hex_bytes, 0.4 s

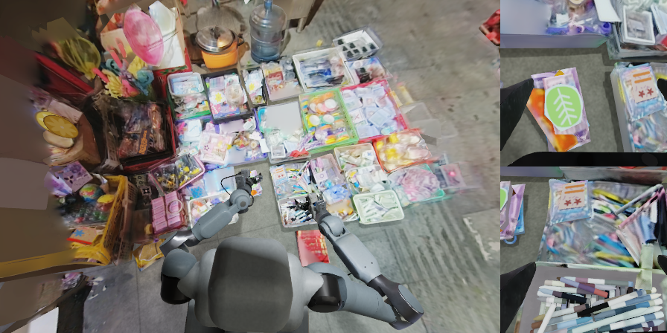R 293 1275 317, -22 73 64, 95 1 32, 101. L 9 1258 445, 19 71 68, 96 -28 2, 101. Camera 1504, 0 93 36, 100 0 0

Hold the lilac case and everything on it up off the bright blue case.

8177B88807FF7C98040007278218A68BD7D57E4000
